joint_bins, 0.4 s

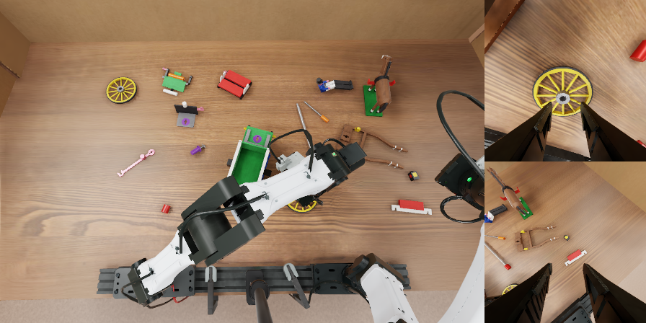R joints -38 62 62 -58 0 0, 208 -421 237, 40 -34 -85, -64 -77 0, 47. L joints -62 133 107 -62 0 -95, 222 -146 43, 2 -3 -100, 57 -82 3, 42. Camera 59 26 791, 32 0 -95, -2 -100 0

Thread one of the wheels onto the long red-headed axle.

128 128 128 128 128 128 132 128 128 128 128 127 128 117
